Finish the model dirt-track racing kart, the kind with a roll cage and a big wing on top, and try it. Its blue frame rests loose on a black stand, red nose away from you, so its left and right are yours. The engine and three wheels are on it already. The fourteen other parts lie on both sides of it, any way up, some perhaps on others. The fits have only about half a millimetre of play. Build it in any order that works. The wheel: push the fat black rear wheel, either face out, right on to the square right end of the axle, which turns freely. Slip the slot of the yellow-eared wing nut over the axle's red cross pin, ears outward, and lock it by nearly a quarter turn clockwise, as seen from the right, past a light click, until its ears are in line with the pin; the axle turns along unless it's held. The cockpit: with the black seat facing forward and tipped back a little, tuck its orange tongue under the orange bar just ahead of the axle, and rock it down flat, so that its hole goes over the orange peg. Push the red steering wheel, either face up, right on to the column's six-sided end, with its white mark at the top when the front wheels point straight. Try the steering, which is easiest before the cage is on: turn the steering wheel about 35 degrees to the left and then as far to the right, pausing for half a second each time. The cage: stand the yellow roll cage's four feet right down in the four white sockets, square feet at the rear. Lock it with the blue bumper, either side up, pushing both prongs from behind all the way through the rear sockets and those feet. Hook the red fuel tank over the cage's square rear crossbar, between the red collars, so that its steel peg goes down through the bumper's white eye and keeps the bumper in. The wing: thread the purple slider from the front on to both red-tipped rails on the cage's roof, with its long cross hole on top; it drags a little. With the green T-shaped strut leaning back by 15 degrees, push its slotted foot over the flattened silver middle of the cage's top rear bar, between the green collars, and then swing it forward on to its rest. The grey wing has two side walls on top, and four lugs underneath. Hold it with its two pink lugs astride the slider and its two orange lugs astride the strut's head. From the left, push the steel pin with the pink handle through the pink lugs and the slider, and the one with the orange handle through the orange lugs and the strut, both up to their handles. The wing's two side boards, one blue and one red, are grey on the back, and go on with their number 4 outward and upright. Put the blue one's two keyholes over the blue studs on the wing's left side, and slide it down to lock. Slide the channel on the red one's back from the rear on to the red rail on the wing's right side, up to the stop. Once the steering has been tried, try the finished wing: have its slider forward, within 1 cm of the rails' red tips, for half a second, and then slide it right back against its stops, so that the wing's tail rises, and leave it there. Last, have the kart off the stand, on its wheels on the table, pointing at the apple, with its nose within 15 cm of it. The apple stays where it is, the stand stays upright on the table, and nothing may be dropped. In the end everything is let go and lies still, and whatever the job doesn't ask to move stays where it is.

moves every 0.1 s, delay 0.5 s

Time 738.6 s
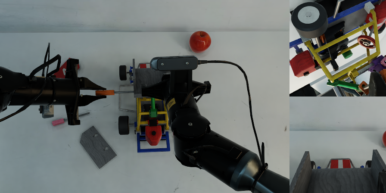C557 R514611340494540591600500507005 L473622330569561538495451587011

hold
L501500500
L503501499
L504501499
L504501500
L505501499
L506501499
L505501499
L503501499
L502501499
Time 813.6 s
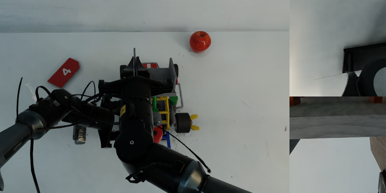C557 R493600338495519598400496495004 L486656323560578518495482598054

hold
R496500500
R493500499
R493500499
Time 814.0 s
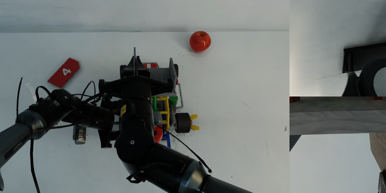C557 R494600338494518598400496495004 L486656323560578518495482598054

R491502499
R489503498
R489502498
R490503498
R492502498
R492502498
R492502498
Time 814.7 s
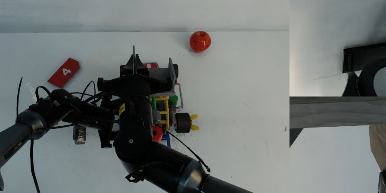C557 R493599338495517598400495496004 L486656323560578518495482598054

R492502498
R493502498
R494502497
R495501497
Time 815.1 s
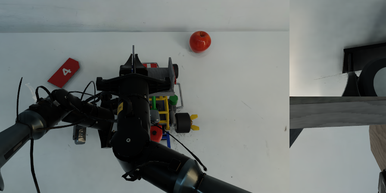C557 R493599338496518598400496497004 L486656323560578518495482598054

R496501498
R496501498
R496501498
R497501498
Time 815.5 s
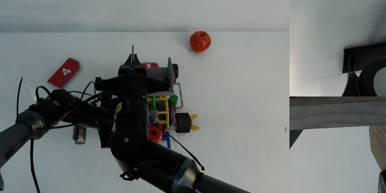C557 R492599339496518598400496497004 L486656323560578518495482598054

R498501499
hold
hold
hold
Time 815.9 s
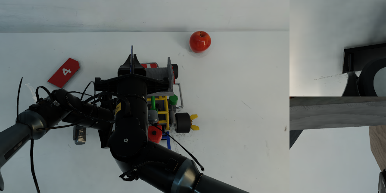C557 R492599338496518598400496497004 L486656323560578518494482598054

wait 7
R495501499500498495498
R492502499500497491498
R491502499500496489498
R490502500501496487498
R489503499501495486498
R488503499500494485498
R489503499500495488498
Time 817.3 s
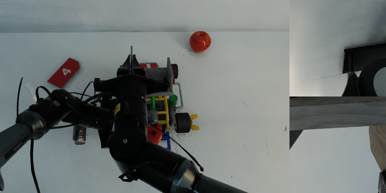C557 R491600338496518598400498496004 L486656323560578518494482598054

R492502500500496492498
R494502500500497495498
R494502500500497496498
R494502500500497497498
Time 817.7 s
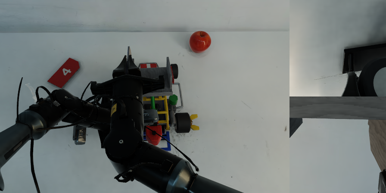C557 R489600338495518598401509493004 L486656323560578518494482598054

R495502500500497497498
R495502500500497497498
R495502500500498498498
R496502500
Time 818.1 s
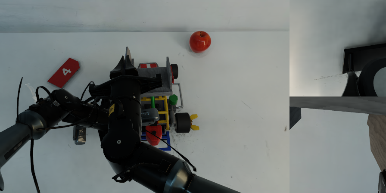C557 R488600338495518598401515492004 L486656323560578518494482598054

R496502500
R497502500
R494502499498499497498
R492502499496499494498
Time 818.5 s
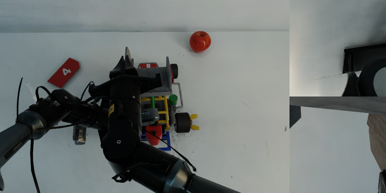C557 R488600338494518598402516491004 L486656323560578518494482598054

R492502498496500494498
R495502497497500496498
R499502497498500497498
R500502497
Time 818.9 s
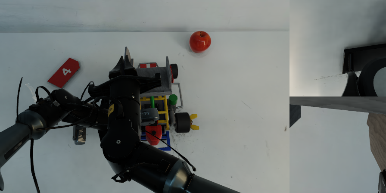C557 R488600338494518598402517491004 L485656323560578518494482598054

R501502497
R501502497
R501502497
R501502498
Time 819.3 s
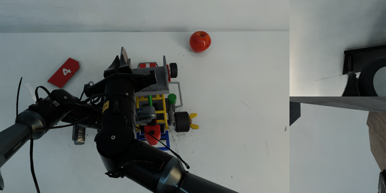C557 R486600338494521598403521490004 L485657323560578518494483598054

R501502498
R501502498
R501502498
R498502498499501499498
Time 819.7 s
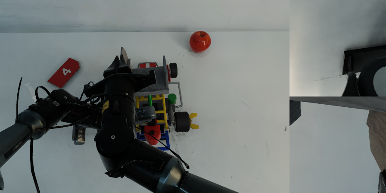C557 R485600338494521598403521489004 L485657323560578518494483598054

R495502498498501497498
R492502498497501496498
R493502499498501496498
R496502499
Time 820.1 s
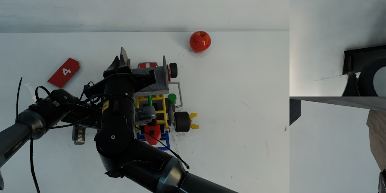C557 R485600338494521597403522489003 L485657323560578518494483598054

R498502499
hold
hold
hold
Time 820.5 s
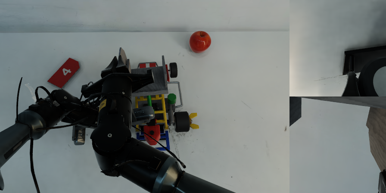C557 R484600338495524597403524489004 L485657323560578518494483598054

hold
hold
hold
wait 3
R497502500500499499498
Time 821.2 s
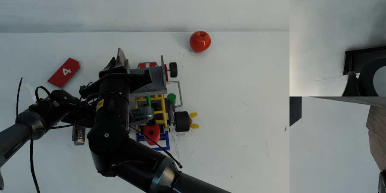C557 R484601338496525597404525489004 L485657323560578517493483598054

R494503499500499497498
R493504499500499497498
R494504499500499497498
R497503499
R498503499
R498503500
R498503500
R498503500
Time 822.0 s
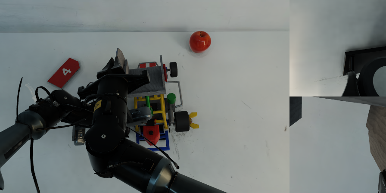C557 R483601337496524597404527489004 L485657323560578517494483598054

R498503500
R498503500
R498503500
R498502500
R496503499500499499498
R494504499500499497498
R494504499
R496503499
R498503499
R498503500
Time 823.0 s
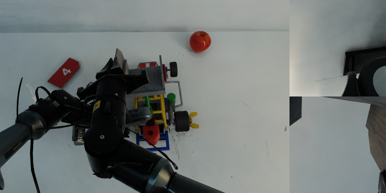C557 R482601337496524597405528489003 L485657323560578517494483598054

R498503500
R498503500
R499503500
R499502500
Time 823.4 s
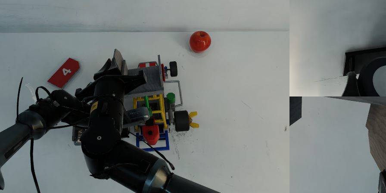C557 R481601337496524597405530489003 L485657323560578517493483598054

R499502500
R499502500
R502501500500501504498
R505501501500502508498
R505500501500503509498
R507499501499503512498
R510499501499504515498
R510499501499504514498
R508499502499503511498
R508498503499503508498
R508498503499503508498
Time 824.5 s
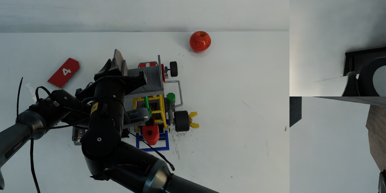C557 R482601337497523597405529490003 L485657323560578517494483598054

R507498503499503508498
R507498503499503508498
R507498503499503507498
R507498503499502507498
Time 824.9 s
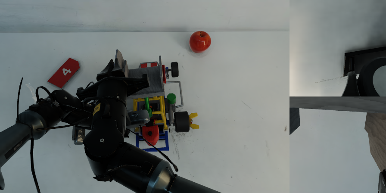C557 R483601337496523597403522491004 L485657323559578518495482598054

R507497502500502506498
R509496503500503504498
R500500500500500500498 L498503499
R500500500500500500498 L498503499
L498503499
R504498502 L498503499
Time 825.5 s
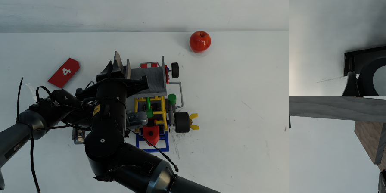C557 R481604336493526596402517488004 L485657324559578518496481598054

R505497503 L498503499
R505497503 L499503499
R505497504 L499503499
R505497504 L499502499
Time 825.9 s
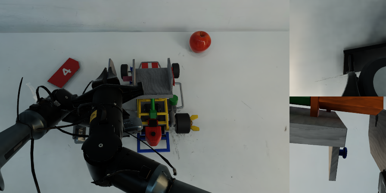C557 R478606334490528596402513486004 L486656324560578518497480598054

R505497503 L500502499
R503497502 L500502499
R502497502 L499502499
R501495502502501499498 L499502499
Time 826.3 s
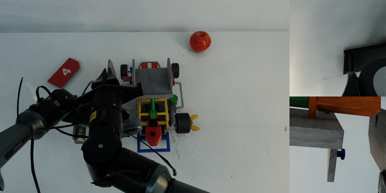C557 R478606334490528595402513486004 L486656323560578518494482598054

R501493502503501498498 L500502499
R500492502503501497498 L500502499
R500492501503501497498 L500502499
R500493501503502496498
R500493501504502496498
R500493502504502496498
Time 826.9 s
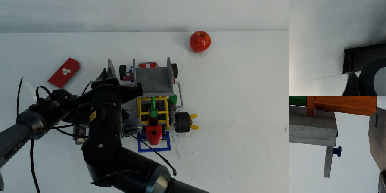C557 R478606334490528596402513486004 L486656324560578518494482598054

R498493501504502496498
R498492500503502497498
R499492500503501497498
R500494500503501497498
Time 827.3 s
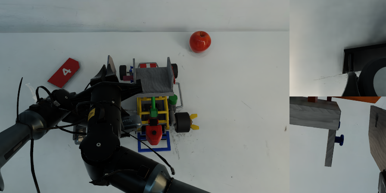C557 R478604335491525596402516487004 L486656324560578518494482598054

R500496500502501498498
R500498500
hold
hold
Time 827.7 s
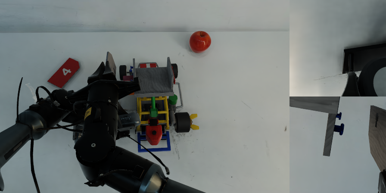C557 R477602335493522597402518489004 L486656324560578518494482598054

hold
hold
hold
hold
